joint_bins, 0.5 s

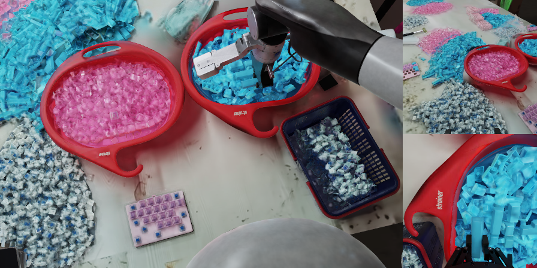R joints 106 24 -128 -69 41 31 63, 505 -167 129, -1 0 -100, 100 4 -1, 16. L joints 78 34 -83 -127 -56 31 -50, 248 435 269, 74 -30 -60, -36 -93 2, 69. Camera 130 48 1072, 28 -6 -96, -22 -98 0

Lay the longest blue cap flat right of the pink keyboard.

170 149 132 49 127 150 130 49 128 128 128 128 128 128 128 255
